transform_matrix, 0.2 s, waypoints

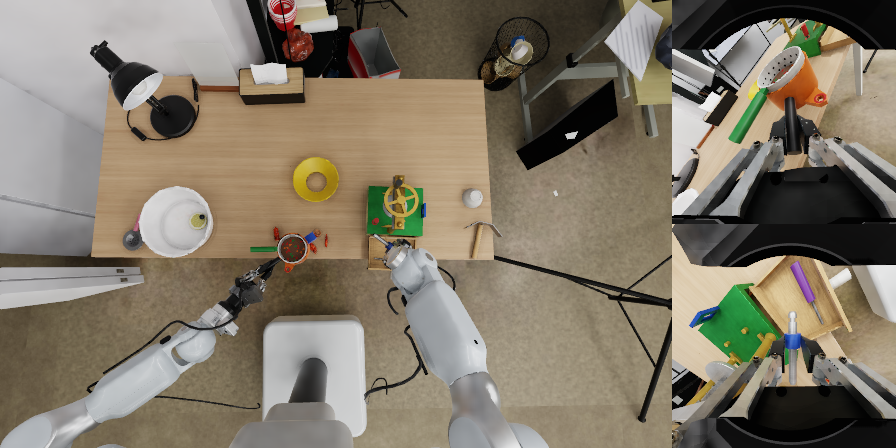R 530 -282 107, 25 0 -97, -76 62 -19, 23. L 481 90 109, 69 -57 -45, -72 -48 -50, 17. Camera 474 -110 1127, 13 0 -99, -2 -100 0
right matrix: -0.602 -0.760 0.246 0.530 -0.783 0.622 0.004 -0.282 -0.156 -0.191 -0.969 0.107; gripper: 0.023
left matrix: -0.069 -0.719 0.691 0.481 -0.666 -0.483 -0.569 0.090 0.743 -0.500 -0.445 0.109; gripper: 0.017

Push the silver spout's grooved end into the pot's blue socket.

right matrix: -0.680 -0.679 0.276 0.528 -0.692 0.719 0.065 -0.278 -0.243 -0.147 -0.959 0.114; gripper: 0.000
left matrix: -0.070 -0.719 0.692 0.481 -0.667 -0.482 -0.568 0.089 0.742 -0.501 -0.445 0.109; gripper: 0.000
